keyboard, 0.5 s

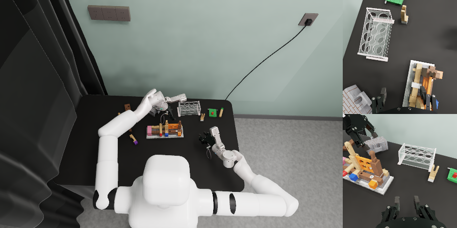R 235 1168 581, -42 42 80, 88 0 47, 29. L 35 1147 722, 40 90 17, 29 5 -96, 69. Camera 1309, 2 85 53, 100 -3 0

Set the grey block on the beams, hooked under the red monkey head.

L> a35 f14 w45 i2 q13 l6 z2
